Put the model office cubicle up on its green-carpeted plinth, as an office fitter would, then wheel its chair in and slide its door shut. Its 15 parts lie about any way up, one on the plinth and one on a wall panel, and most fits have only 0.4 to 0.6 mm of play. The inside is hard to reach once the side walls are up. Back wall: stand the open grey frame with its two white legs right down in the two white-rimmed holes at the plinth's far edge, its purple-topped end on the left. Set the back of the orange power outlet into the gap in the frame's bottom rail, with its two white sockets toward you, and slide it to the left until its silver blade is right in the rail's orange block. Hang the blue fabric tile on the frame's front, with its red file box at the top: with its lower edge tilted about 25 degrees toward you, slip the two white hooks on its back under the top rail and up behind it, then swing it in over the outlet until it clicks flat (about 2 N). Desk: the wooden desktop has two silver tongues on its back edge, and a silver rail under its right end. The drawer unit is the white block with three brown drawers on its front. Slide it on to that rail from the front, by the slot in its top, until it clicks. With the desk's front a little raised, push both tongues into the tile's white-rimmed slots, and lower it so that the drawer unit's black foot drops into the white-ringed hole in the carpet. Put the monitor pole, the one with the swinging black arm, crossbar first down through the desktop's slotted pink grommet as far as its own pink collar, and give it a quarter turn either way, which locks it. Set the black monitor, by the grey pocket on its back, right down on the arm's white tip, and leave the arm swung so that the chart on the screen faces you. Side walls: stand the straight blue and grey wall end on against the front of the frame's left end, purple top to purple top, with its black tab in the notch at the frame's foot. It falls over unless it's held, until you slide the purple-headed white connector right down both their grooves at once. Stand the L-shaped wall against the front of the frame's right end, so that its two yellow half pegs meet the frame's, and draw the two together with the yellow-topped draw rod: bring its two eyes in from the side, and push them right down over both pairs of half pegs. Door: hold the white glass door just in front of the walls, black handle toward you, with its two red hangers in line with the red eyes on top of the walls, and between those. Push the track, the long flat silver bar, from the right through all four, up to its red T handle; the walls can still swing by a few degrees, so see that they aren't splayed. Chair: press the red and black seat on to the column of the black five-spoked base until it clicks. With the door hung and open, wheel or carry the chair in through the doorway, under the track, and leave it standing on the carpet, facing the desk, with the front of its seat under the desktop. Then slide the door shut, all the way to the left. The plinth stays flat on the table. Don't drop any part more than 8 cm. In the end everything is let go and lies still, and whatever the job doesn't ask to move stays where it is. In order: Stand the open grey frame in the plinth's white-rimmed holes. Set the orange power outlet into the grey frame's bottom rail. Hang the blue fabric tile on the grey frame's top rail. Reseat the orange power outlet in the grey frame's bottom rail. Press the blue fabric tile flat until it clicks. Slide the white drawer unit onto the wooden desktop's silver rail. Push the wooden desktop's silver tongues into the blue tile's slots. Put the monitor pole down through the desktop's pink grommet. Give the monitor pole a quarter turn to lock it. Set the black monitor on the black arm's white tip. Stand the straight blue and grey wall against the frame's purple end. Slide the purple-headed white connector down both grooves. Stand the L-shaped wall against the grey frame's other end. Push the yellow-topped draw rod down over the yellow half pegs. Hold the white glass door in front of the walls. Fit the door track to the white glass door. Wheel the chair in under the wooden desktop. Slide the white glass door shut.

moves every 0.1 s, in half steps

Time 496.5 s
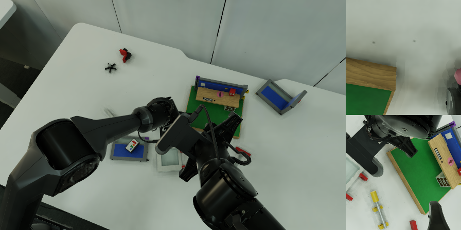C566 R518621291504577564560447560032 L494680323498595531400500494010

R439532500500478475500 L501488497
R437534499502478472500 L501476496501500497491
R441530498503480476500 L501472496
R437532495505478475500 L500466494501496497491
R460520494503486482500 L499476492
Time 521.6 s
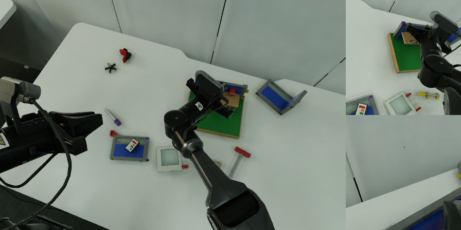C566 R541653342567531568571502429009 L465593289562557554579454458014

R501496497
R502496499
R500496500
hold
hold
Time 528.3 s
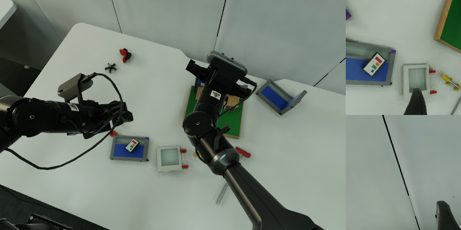C566 R536616342536519592589524461020 L468626301545585527585450515065

R508444491508480504500 L501520504485492499500
R507442483508478504500 L501522504483490499500
R506430479508474506500 L501530504479488500500
R507424468506472506500 L501532504479488500500
R508426460505470503500 L501532504479488500500
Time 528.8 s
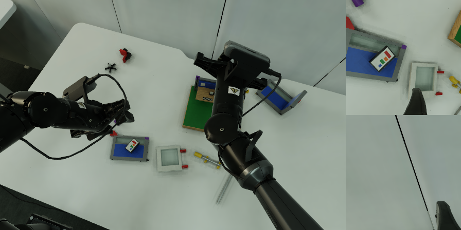C566 R536600338520513597593529477020 L467633302542589520585454527065

R508432451503468501500 L501532502479486500500
R507444443500468500500 L501532502479486500500
R506454433496470501500 L501532502477486501500
R507462429494470500500 L500532500477486501500
R511474421489472497500 L499532498479486500500
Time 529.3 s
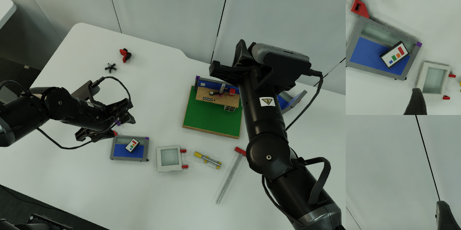C566 R537586325499512599595530497020 L466641303538592512583460540065

R514486418486472494500 L499532498479486500500
R515494414483474493500 L499532498479486500500
R519508414479478492500 L497532499477486501500
R523520413476482491500 L497532497479486500500
R527528412473484488500 L499532496479486500500
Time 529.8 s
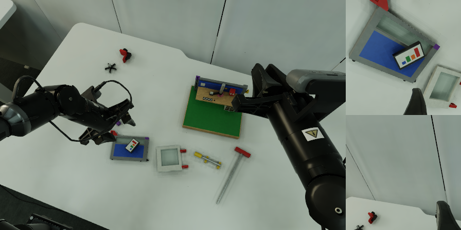C566 R540583309485520597596526510020 L465648303536593505579467552065

R519526441481490491500 L501520496485490500500
R524532442479496492500 L501520496484488501500
R530538436476500491500 L501522496482488502500
R538544423472500490500 L498528494480486502500
R542548422469502489500 L498532492480486502500
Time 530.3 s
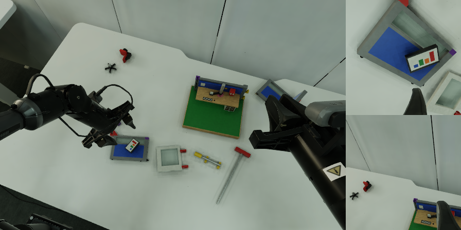C566 R546587293482536592597519512020 L464655302533594497575476562065

R544550421471504488500 L498532492480486502500
R544552421472506490500 L500530494480484502500
R533542445479506494500 L503518495484488501500
R534542447479508494500 L505518496484488501500
R538544442477510493500 L507522496482488502500
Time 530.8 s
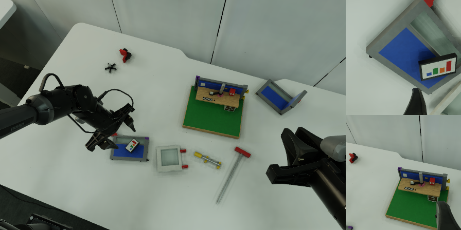C566 R553593280487549586599512508020 L463662302531595489570485570065

R544548434475512493500 L509526495482488502500
R536540447480510496500 L506518494485490500500
R532536454482510495500 L509514495487490500500
R527534460484510497500 L509512495487492500500
R527532460484510497500 L510512497488492502500
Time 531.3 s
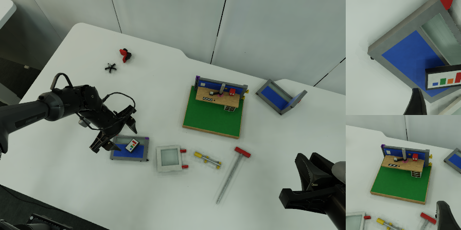C566 R559597271494558581600508502020 L464667302529594484565492576065

R525530465487510498500 L509510495488494502500
R520528471487508500500 L509506495490494501500
R517524476489508499500 L507504496492496501500
R516524478489508499500 L506504494492496501500
R516522478489508499500 L506504494492498501500
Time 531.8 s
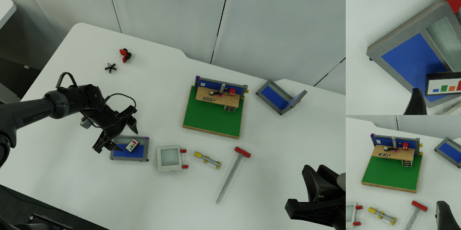C566 R562599266499562579600505498020 L464669302529594482561496579065

R514522479490506501500 L508502493491498499500
R514522479492506501500 L508502493493498498500
R512520484492504501500 L506500494494500500500
R507518487494504500500 L507498496
R505516490494502502500 L507496496
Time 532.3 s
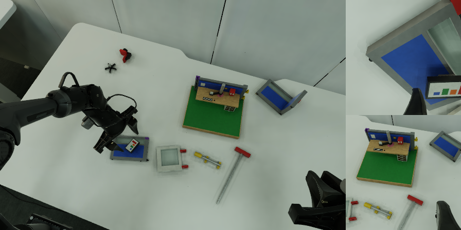C566 R564600264501564577600504496020 L464670302529594480561498580065

R504514492494502502500 L506496494
R502514493 L506496494
R502514493 L506496492
R503512495 L505496494
R501508497 L503498497
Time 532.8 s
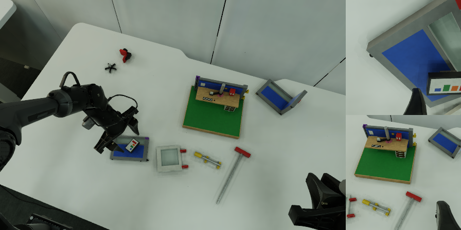C566 R564602263501565576600504495020 L465670301529593479561499579065

R499504498
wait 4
L505508494
L508516491
L506514494
L505518494
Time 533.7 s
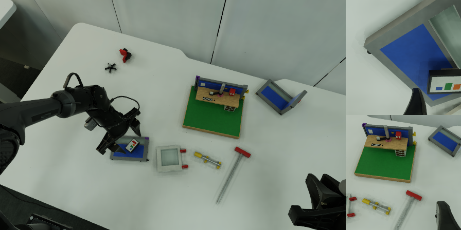C566 R564602263501565576600505495020 L466671301529593478561500579065

L503520495
L502522493
L503522495
L503522495
L503522495
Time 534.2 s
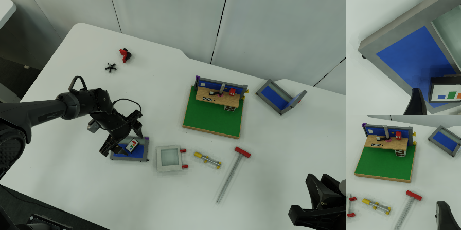C566 R564602263501565576600505495020 L468674300529593478561500579065

L501518496
L499512496
L497508497
L497506497
L497506497
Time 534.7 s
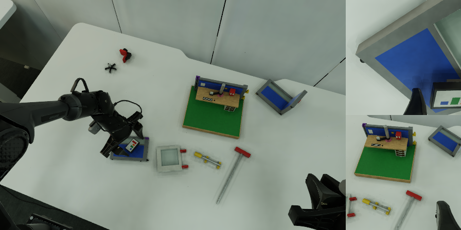C566 R564602263501565576600505495020 L468676300529593478561500579065

L497504499
hold
hold
hold
L500500500500498500460
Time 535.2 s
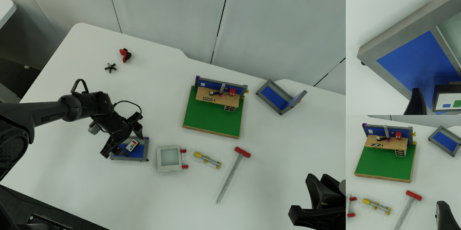C566 R564602263501565576600505495020 L468676299529593478561500579058

L500500500500500500460
L500500500500500500460
L500500500500500500460
L500500500500500500460
L500500500500500500460
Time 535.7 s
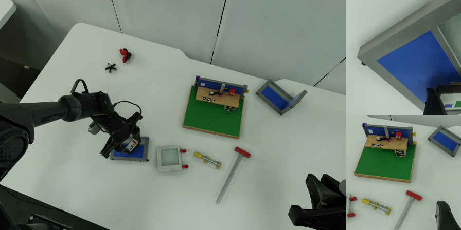C566 R564602263501565576600505495020 L468676299529593478561500579043

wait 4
L501484497
L503470497497500499490
L508466499501504496490
L514466504506506494490
L519474515513510489490
L526480521519514488490
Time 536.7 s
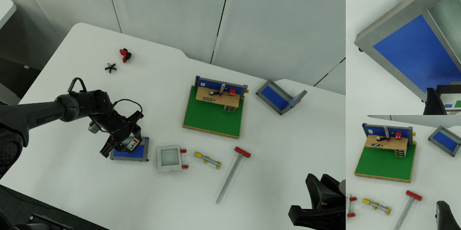C566 R564602263501565576600505495020 L469673299531593479563496577043

L534486533529516485490
L540488542536518482490
L543490549543520482490
L542488554545520484490
L548486558547520489490
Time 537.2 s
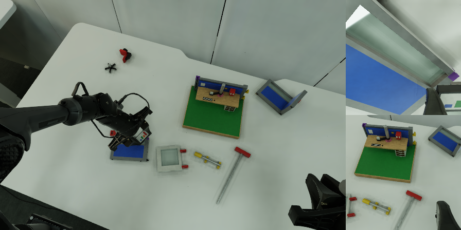C566 R564602263501565576600505495020 L477672307539592497571472564043

L552484563548520491490
L560482565546520494490
L567480571547518496490
L569480572549516497490
L570478570549516497490
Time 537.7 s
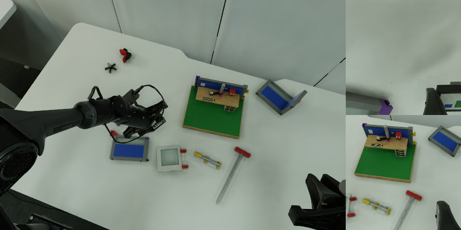C566 R564602263501565576600505495020 L489670317544588519577452542043

L570474568550516499490
L571470566549516501490
L570466562549514503490
L571464559549512503490
L569460554550512505490
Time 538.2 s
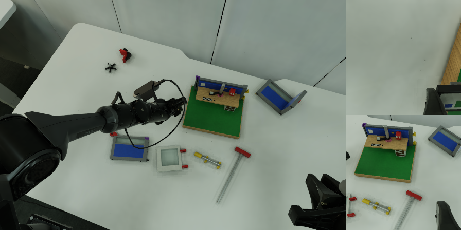C566 R564602263501565576600505495020 L503667327545579541582445517043

L568456550550510507490
L564454545551510509490
L563452541552508511490
L560450536550506511490
L558448530550504513490
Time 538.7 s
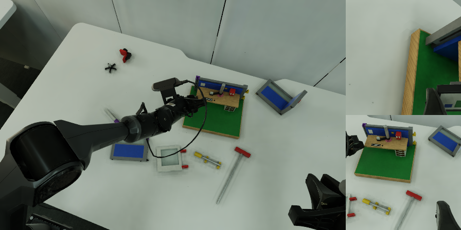C566 R564602263501565576600505495020 L516661333543566561586450493043

L555446522549502516490
L554446517549500516490
L547446510548498518490
L544446505546496521490
L538448507544494526490
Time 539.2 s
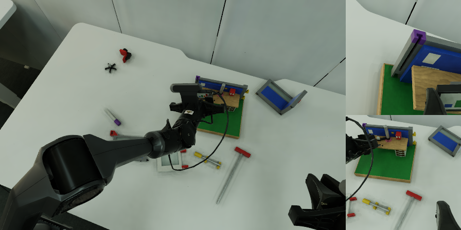C566 R564602263501565576600505495020 L526655334536549579592468478043

L534450508540490527490
L528458516535488531490
L521466521529486533490
L515480520522488529490
L507488517515490527490
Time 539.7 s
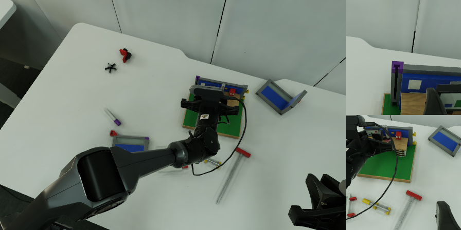C566 R564602263501565576600505495020 L532652336521539590598493480043

L506498511509492516490
L504500507507496508490
L504502505505498503490
L504500507
L506498506506498498490
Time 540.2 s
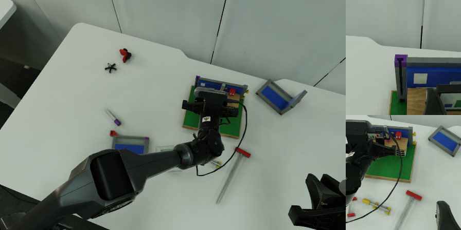C566 R564602263501565576600505495020 L531656336516539591598501482043

L508496506506498498490
L508490506506498498490
L508484506506500498490
L508482504
L506482505
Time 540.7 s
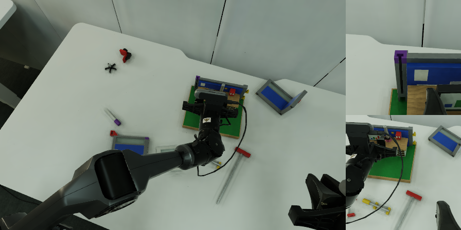C566 R564602263501565576600505495020 L532657336515539591599502483043

L506482505
L506482505
L506484505
L505486503
L503490503
L503494501
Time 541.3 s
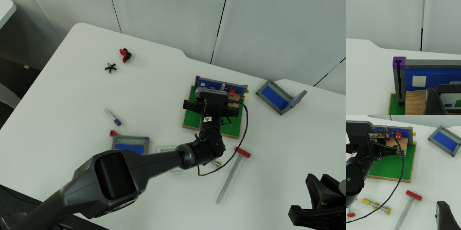C566 R564602263501565576600505495020 L532656337515537592599502483043

L502496499
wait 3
L500502500
L500506500
L502510499
L502514499
L500518500
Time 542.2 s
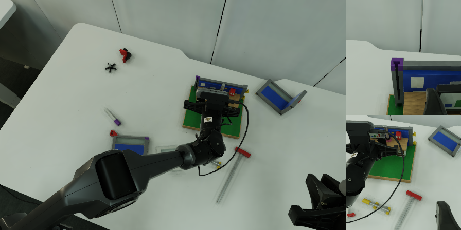C566 R564602263501565576600505495020 L533656337516536592598502483043

L499518498
L499514498
L500510500
L500508500
L500508500
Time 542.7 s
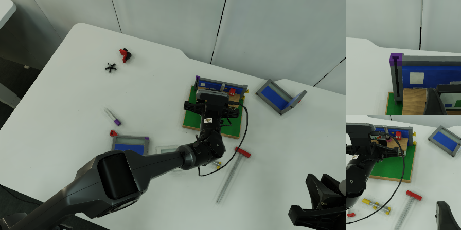C566 R564602263501565576600505495020 L533658337516536592598502483043

L499506498
L500504500
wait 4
L500504500
L500508500
L500512500
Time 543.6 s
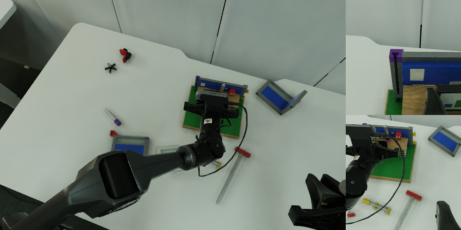C566 R564602263501565576600505495020 L533659337515537592598501483043

L500514500
L500508500
hold
hold
hold
hold
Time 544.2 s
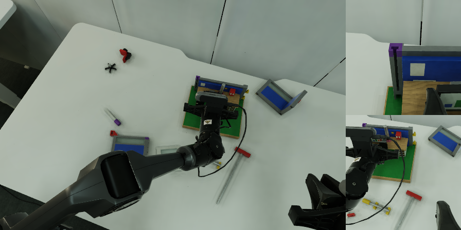C566 R564602263501565576600505495020 L533660337516537592598501483043

L500500500500500500540
L500500500500500500540
L500500500500500500540
L500500500500500500529
L500500500500500500514
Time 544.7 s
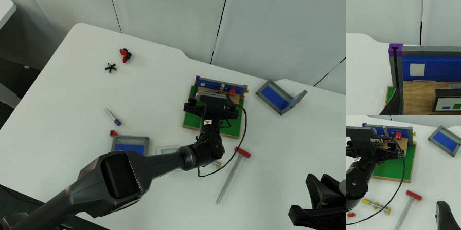C566 R564602263501565576600505495020 L533660337516537592598501483095

L500500500500500500505
hold
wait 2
L498494486
L495488472
L494484462500502500500
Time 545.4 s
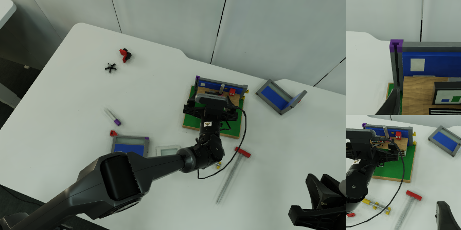C566 R564602263501565576600505495020 L532660334515537592599502483098

L497476459501506502500
L500474475501510502500
L503478491501514504500
L508482504499524509500
L511486507497534511500
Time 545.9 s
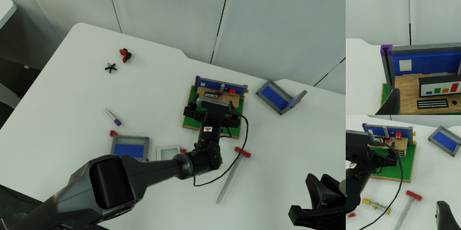C566 R564602263501565576600505495020 L534656330523536590596505473098

L508492506495542516500
L504494505493544519500
L500502494490546520500
L496506487488544523500
L486512477487544525500
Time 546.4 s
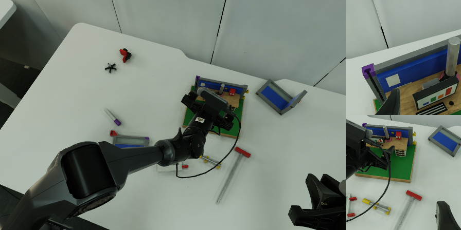C566 R564602263501565576600505495020 L534656330543545578582515445098

L478518471486542528500
L468524466486542530500
L461526462484542530500
L449530457483540533500
L441532454482536531500
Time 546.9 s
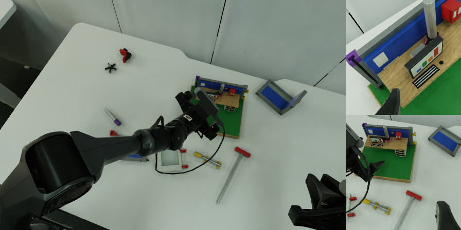C566 R564602263501565576600505495020 L527660323552561559559523423098

L433534448481534533500
L429534447481532533500
L446524461484524524500
L444522461486522523500
L434524458484522524500
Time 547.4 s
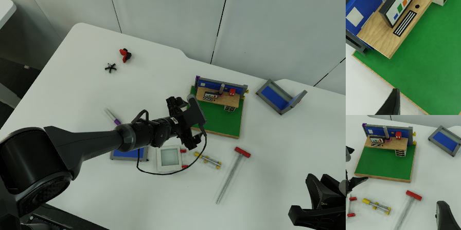C566 R564602263501565576600505495020 L515665316549576543539525411098

L439522459486518521500
L432524457484518524500
L425524455485520526500
L427522454483518524500
L422520453483518526500
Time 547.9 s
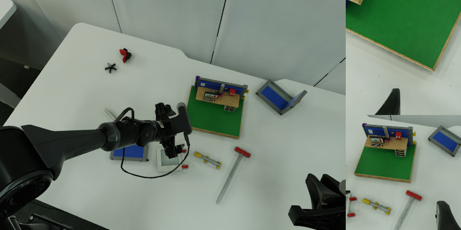C566 R564602263501565576600505495020 L503669308541586530523522405098

L420520452483518526500
L417518451483516526500
L413518452481516527500
L411516451482516529500
L411514451482516529500
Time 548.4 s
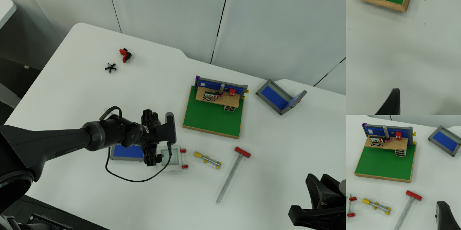C566 R564602263501565576600505495020 L488672301528594518508516402098

L411512457482514529500
L416510466482512529500
L424508472483510526500
L442506476486508521500
L450502482487506519500
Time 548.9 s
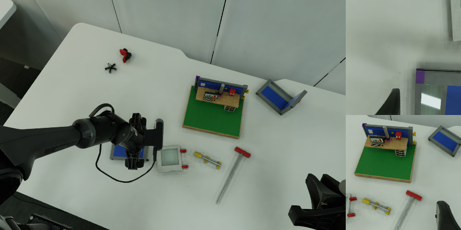C566 R564602263501565576600505495020 L475673297513599508496509400098

L454500487488504516500
L460498492490502516500
L465496496492502513500
L472496498492502513500
L472496498491502511500
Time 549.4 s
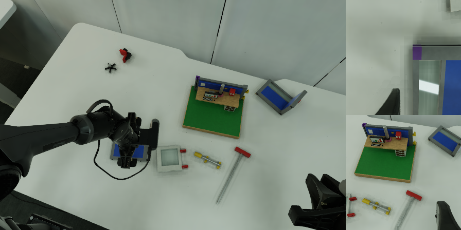C566 R564602263501565576600505495020 L470673297505600505493505400098

L472498496491500511500
L470502493491500511500
L477504493493500511500
L482504491494500508500
L487504492494498506500
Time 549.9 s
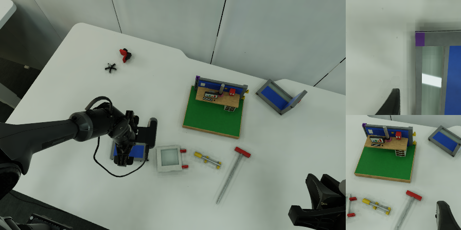C566 R564602263501565576600505495020 L467672298501600504492504400098

L488504489493498504500
L490504488493498504500
L490506488492498502500
L491504492
L494502495
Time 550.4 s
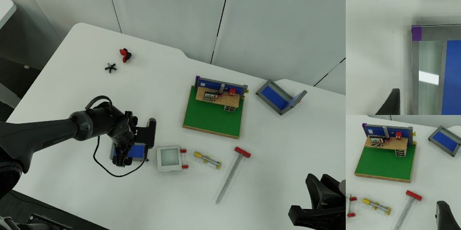C566 R564602263501565576600505495020 L465673298499600501492501400098

L498502494
L501502496
hold
hold
hold
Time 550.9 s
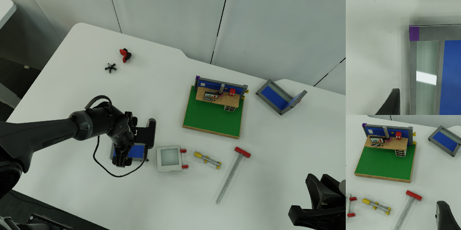C566 R564602263501565576600505495020 L465673297500600500492500400098

hold
L498508501
L496518499501500502500
L498524501
L498524501
L498522501
L499520503
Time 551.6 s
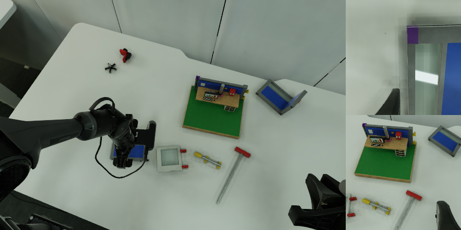C566 R564602263501565576600505495020 L465677297499600499492499400098

L501520502
L501520502
L499516503
L498510501
L498504501
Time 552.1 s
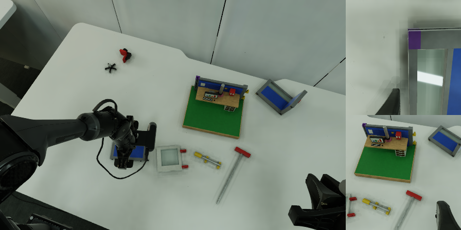C566 R564602263501565576600505495020 L465680297499600499492499400098

hold
hold
L499502503503502501460
L501502502503500501460
L500500500502500499460
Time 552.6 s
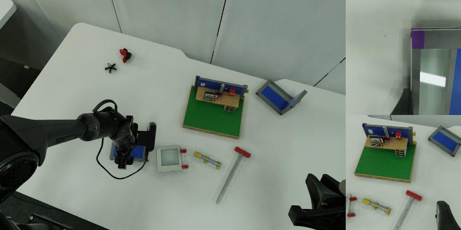C566 R564602263501565576600505495020 L465680297499600500493500400081

L500500500500500500460
L498500501500500500460
L500500500500500500460
hold
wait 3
R487508512503490495514 L503484497
